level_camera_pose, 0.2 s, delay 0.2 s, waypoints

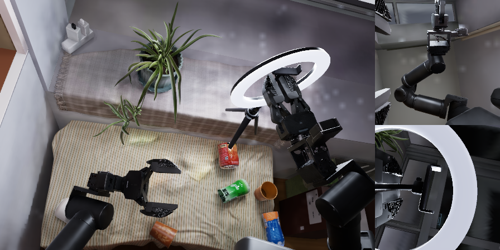R 367 565 434, -32 -6 95, 93 -20 30, 10. L 170 778 183, 88 -45 -13, -5 18 -98, 82. Camera 1133, 21 88 43, 97 -23 0
R592641358468494595593480530010 L543695296588455487495518402082

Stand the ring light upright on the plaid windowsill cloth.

R602640396501494600598479498000 L543695296588455488495518402082
